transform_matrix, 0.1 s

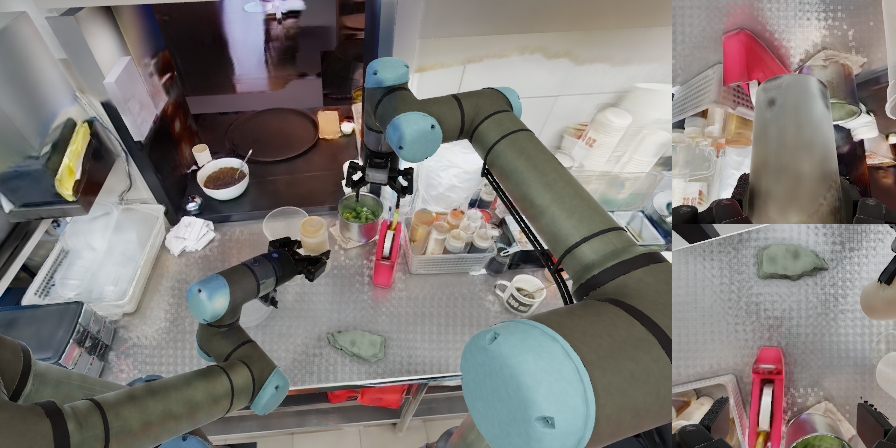R 488 -88 365, 0 0 -100, 26 97 0, 88. L 427 64 282, 66 -62 -42, 68 73 -1, 61. Camera -93 33 951, 66 -2 -75, -6 -100 -2
right matrix: -0.966 0.260 -0.001 0.488 0.260 0.966 0.000 -0.088 0.001 0.000 -1.000 0.365; gripper: 0.088
left matrix: -0.315 0.679 0.663 0.427 0.285 0.734 -0.616 0.064 -0.905 -0.006 -0.425 0.282; gripper: 0.061

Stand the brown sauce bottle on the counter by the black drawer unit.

right matrix: -0.989 0.149 -0.001 0.515 0.149 0.989 0.000 -0.126 0.001 0.000 -1.000 0.341
left matrix: -0.330 0.640 0.694 0.442 0.267 0.768 -0.581 0.136 -0.905 -0.006 -0.424 0.273; gripper: 0.021
